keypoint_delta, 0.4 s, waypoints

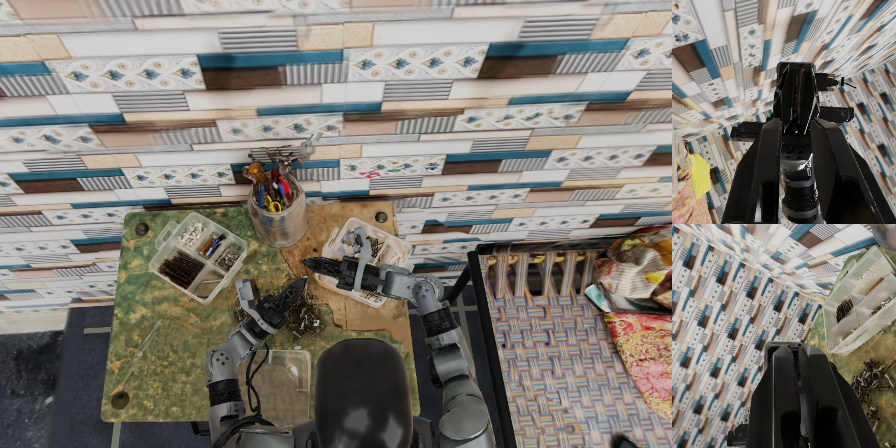R -40 908 374, -96 4 27, 16 88 44, 3. L -54 927 342, 69 -41 60, -14 -89 -44, 16. Camera 1095, 1 89 45, 100 -1 0

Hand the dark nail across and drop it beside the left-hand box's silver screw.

R500500500501504502499496498 L511493510499503502498495498
